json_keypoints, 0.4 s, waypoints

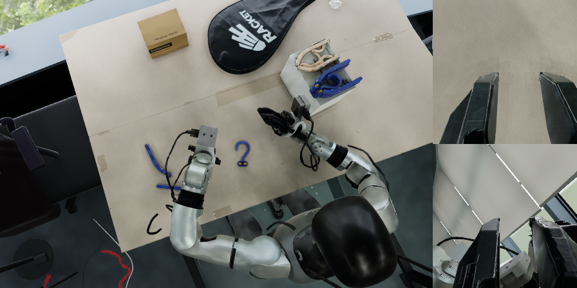R 332 -3 192, 49 68 55, 80 -10 -60, 18. L 326 162 48, 43 -22 -88, -53 -85 -5, 24. Camera 172 190 942, 17 -7 -98, -36 -93 0
{"right": {"points": [273.2, -84.0, 126.2, 317.1, -0.8, 203.1, 347.4, -4.5, 180.3]}, "left": {"points": [274.6, 188.2, 152.8, 314.4, 143.0, 46.7, 337.8, 180.6, 48.7]}}

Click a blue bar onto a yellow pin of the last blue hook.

{"right": {"points": [273.2, -84.1, 126.3, 317.2, -0.7, 203.0, 347.2, -4.4, 180.5]}, "left": {"points": [290.7, 286.2, 150.2, 357.5, 259.1, 51.6, 361.9, 303.9, 52.5]}}
